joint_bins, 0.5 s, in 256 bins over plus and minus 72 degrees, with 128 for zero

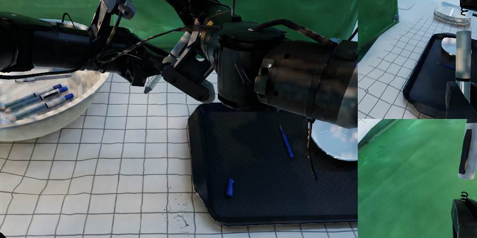R joints 52 102 -86 -80 44 -52, 432 0 290, 95 10 -29, 9 82 57, 5. L joints -8 102 -73 -80 56 101, 412 59 219, 33 -87 -37, -92 -38 9, 13. Camera 9 48 518, 67 -3 -74, -1 -100 3

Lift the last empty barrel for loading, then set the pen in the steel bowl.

129 129 129 126 128 130 0 128 128 128 128 128 128 0
